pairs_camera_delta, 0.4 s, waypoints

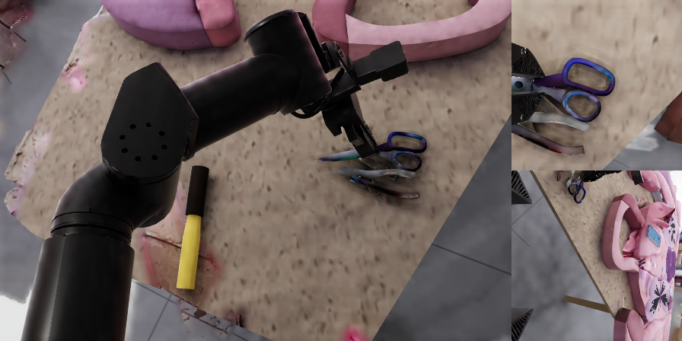R 559 73 437, -11 -50 86, 94 -34 -8, 103. L 217 -43 866, 53 47 70, 6 81 -58, 17. Camera 858, -21 -34 -92

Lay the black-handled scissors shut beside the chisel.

L: position x=-6 y=-17 z=-31 rotation rx=+0.3 ry=+0.6 rz=-0.4 grip=-17
